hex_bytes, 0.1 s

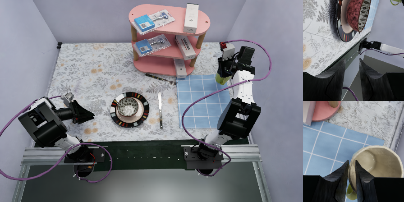R 383 795 596, -18 67 72, 94 -10 32, 11. L -289 869 361, 82 41 41, 36 -91 20, 24. Camera 970, 2 89 46, 100 -2 0

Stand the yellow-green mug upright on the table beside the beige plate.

8546C27C9881809782FFF800800800800800800BC3
